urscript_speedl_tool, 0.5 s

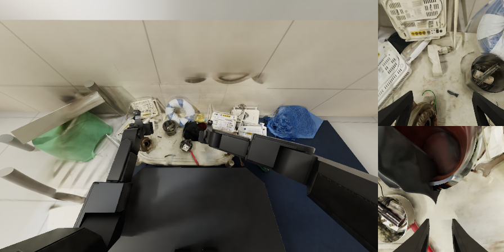R 98 639 274, -9 96 28, 98 14 -15, 25. L -263 549 325, -6 71 70, 100 1 8, 69. Base. Camera 749, 0 86 51, 100 0 0

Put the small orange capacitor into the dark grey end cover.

speedl(in_tool([0.045, 0.068, -0.007, -0.14, 0.31, 1.05]), a=5) # right
rq_move(192) # right
speedl(in_tool([0.000, 0.000, 0.000, 0.00, 0.00, 0.00]), a=5) # left
rq_move(78) # left
set_base([0.000, 0.000, 0.000])
